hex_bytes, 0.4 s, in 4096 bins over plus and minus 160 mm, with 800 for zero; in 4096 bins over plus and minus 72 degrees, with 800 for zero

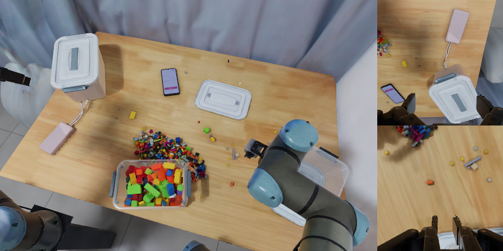R 242 751 212, 0 100 0, 57 0 82, 24. L -495 498 421, 10 90 43, -97 -1 26, 88. Camera 897, 0 88 48, 100 0 0

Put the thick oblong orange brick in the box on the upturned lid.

A476D2A8D8007FF75DB8D800800800800800800000
